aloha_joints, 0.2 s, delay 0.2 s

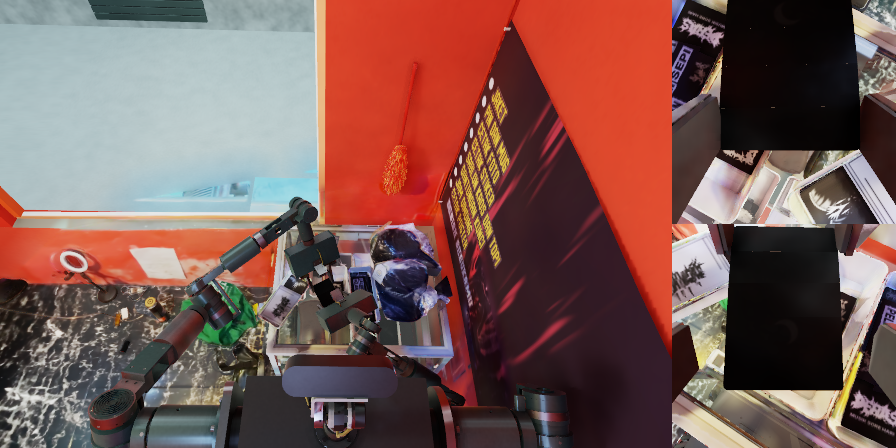R joints 114 -105 29 104 -8 -96 -148, 395 -1 153, 55 31 -77, 50 -87 1, 80. L joints -146 -102 145 -56 -67 102 93, 462 37 146, -41 -24 -88, -50 87 -1, 62. Camera -100 19 1291, 57 -2 -82, 0 -100 3
[-2.542, -1.776, 2.527, -0.969, -1.163, 1.772, 1.626, 0.77, 1.985, -1.834, 0.502, 1.817, -0.141, -1.669, -2.580, 1.00]

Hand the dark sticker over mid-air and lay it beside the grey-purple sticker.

[-2.561, -1.772, 2.516, -0.990, -1.177, 1.793, 1.601, 0.72, 1.985, -1.834, 0.502, 1.817, -0.141, -1.669, -2.580, 1.00]
